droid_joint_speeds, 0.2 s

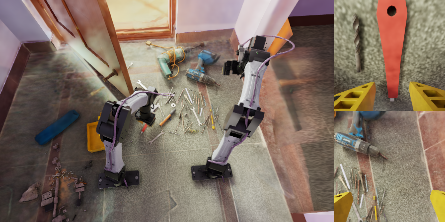R joints -23 108 117 -70 -8 -13, 421 -384 262, 48 -6 -87, -15 -99 -1, 94. L joints -26 114 76 -61 -1 4, 288 91 25, -13 8 -99, -50 -87 -1, 39. Camera -142 -7 964, 47 -3 -88, -8 -100 -1

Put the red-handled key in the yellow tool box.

[0.00, 0.00, 0.00, 0.00, 0.00, 0.00, 0.00, 0.00, 0.04, -0.02, 0.05, 0.00, 0.00, 0.59]
